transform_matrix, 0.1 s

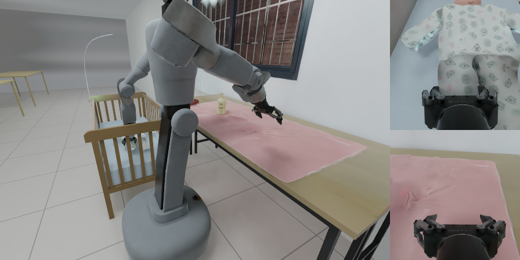R 336 -354 170, 70 10 -70, 14 -99 -1, 101. L -222 671 -298, -3 61 -79, 100 3 -1, 81. Camera -343 -915 451, 41 83 -38, 90 -44 0
right matrix: 0.699 0.136 0.702 0.336 0.092 -0.991 0.101 -0.354 0.710 -0.006 -0.705 0.170; gripper: 0.101
left matrix: -0.021 0.999 -0.029 -0.222 0.795 0.035 0.606 0.671 0.607 -0.010 -0.795 -0.298; gripper: 0.081

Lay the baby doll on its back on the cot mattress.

right matrix: 0.699 0.136 0.702 0.336 0.091 -0.991 0.101 -0.354 0.709 -0.006 -0.705 0.171; gripper: 0.102
left matrix: -0.025 0.999 -0.023 -0.214 0.803 0.034 0.595 0.666 0.595 -0.004 -0.804 -0.303; gripper: 0.102
